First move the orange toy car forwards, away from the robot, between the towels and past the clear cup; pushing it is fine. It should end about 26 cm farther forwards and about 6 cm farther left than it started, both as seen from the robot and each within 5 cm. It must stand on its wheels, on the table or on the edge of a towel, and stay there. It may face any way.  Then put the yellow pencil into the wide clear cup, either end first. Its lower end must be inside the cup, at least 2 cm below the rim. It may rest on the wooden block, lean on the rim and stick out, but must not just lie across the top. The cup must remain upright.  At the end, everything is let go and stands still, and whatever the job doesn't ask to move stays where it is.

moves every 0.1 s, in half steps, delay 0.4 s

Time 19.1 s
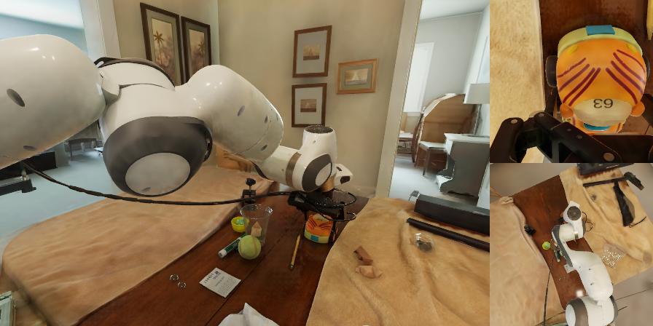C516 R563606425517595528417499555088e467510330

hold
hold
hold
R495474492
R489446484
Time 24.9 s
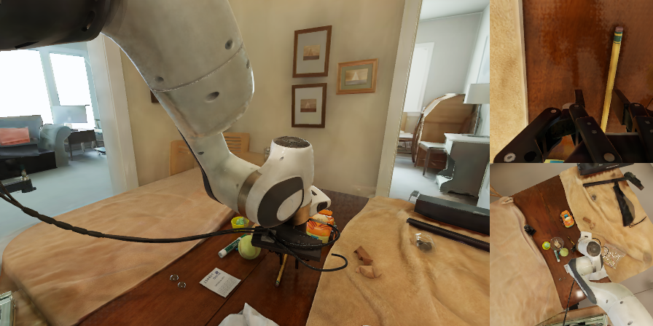C516 R529608379508597524407499536028e458476300

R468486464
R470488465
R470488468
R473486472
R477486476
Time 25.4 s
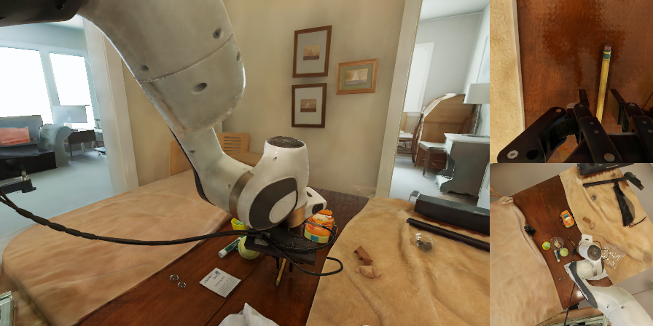C516 R526608376508597523406499535029e456473298

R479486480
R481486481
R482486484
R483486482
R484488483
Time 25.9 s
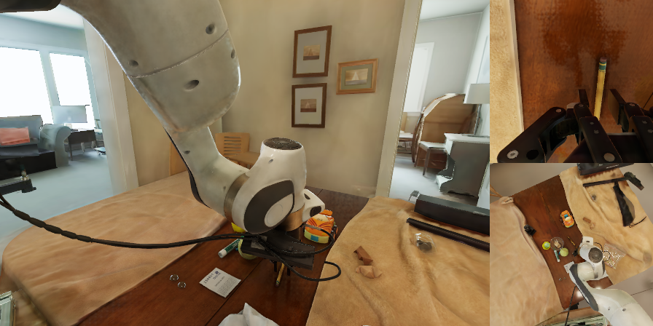C516 R524608374508597523406499535029e455472297

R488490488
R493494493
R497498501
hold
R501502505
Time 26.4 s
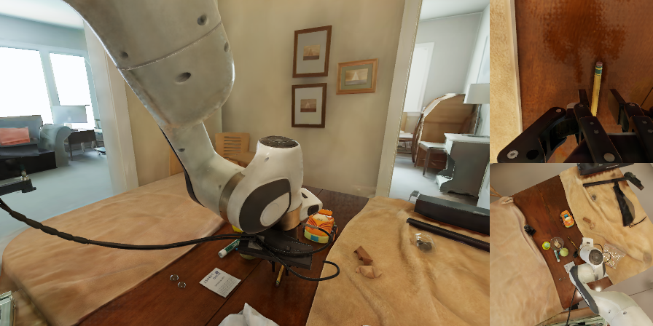C516 R522607372508597523406500534029e453470297

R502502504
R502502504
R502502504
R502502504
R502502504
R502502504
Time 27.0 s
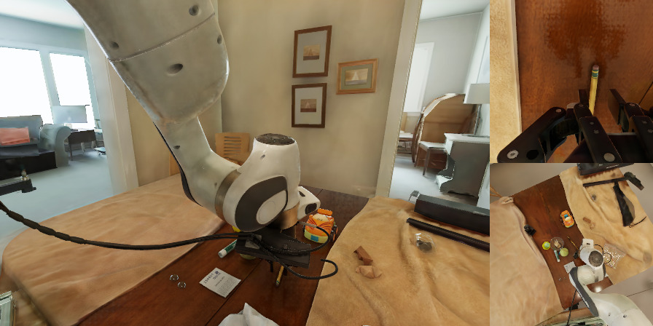C516 R522606372509597523406501533029e452469297

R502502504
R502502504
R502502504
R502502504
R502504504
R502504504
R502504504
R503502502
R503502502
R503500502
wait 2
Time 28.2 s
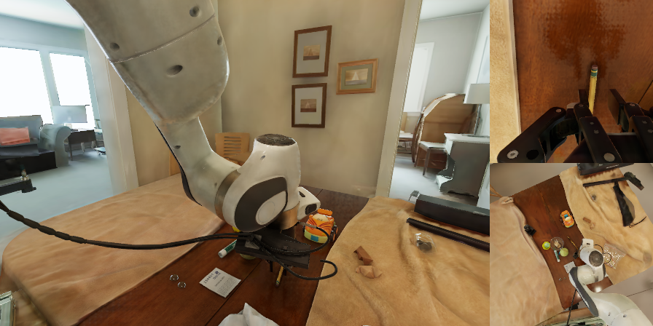C516 R521606372508597523406500534029e452469297

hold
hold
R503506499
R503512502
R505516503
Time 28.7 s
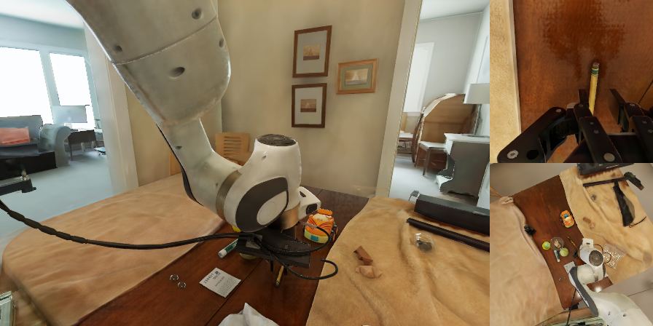C516 R522606373508597523406500534029e453470297

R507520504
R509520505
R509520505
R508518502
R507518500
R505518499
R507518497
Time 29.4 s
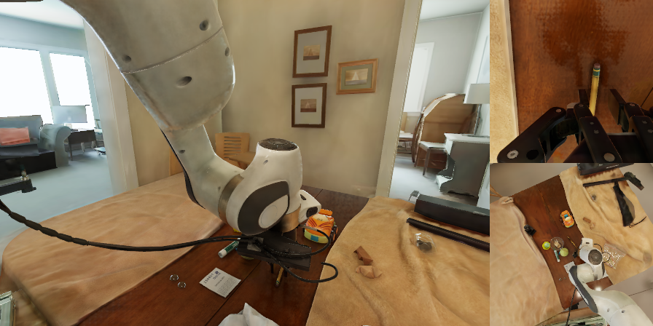C516 R522609374508597523406499534029e454471298

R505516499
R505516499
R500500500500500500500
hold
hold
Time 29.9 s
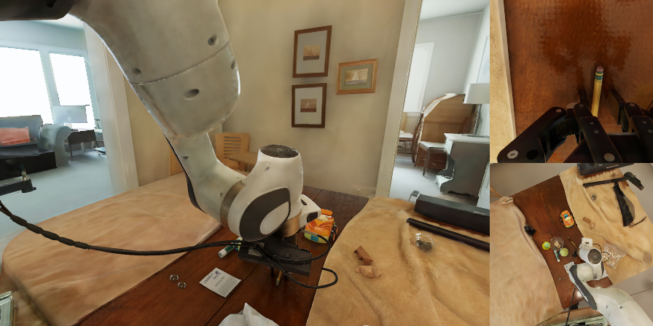C516 R523611374507597524406499534029e456473299

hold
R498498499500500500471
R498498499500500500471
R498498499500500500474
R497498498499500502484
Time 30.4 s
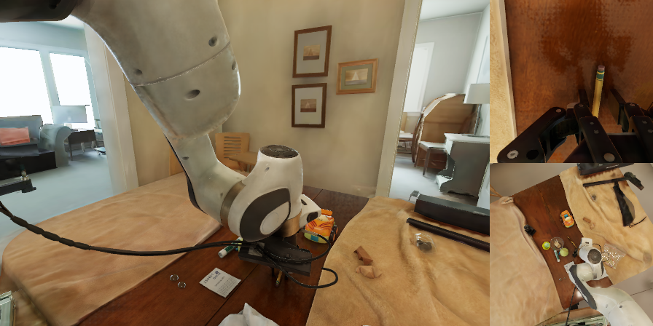C516 R523611374508597524406499534029e456473299

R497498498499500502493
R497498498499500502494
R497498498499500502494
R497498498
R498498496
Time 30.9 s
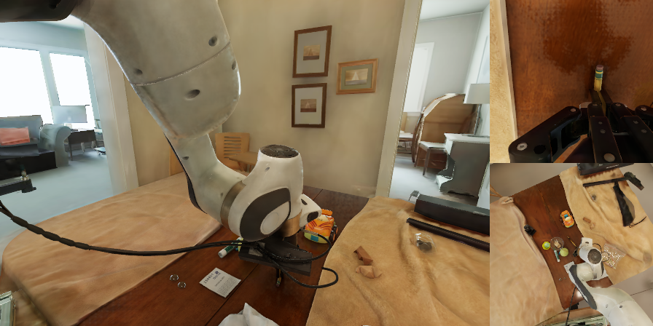C516 R523611374508597524406499534006e456473299

R498498496
R500498496
hold
hold
hold
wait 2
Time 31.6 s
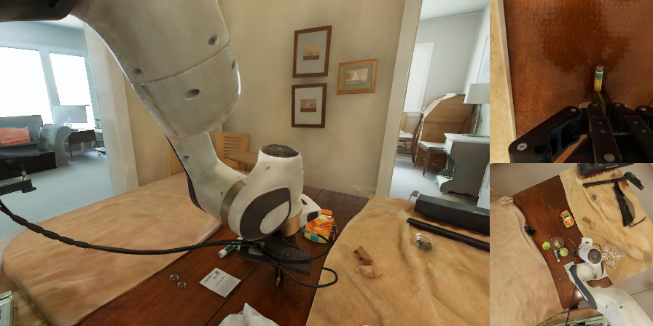C516 R523611374507597524406499534006e456473299

R500474500
R500448500
R501422498485494498494
R501406491469488497494
R499398490457482497494
R501392494453480497494
R503392495451480496494
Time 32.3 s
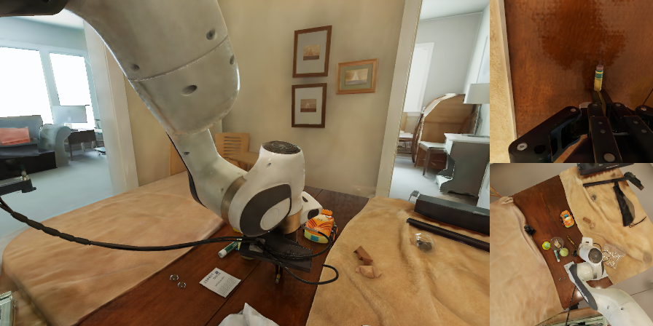C516 R523607375506597524406498533006e453471299

R506396494452480494494
R510400492452480494494
R516404489450478493494
R520406486450478493494
R524406487449478492494
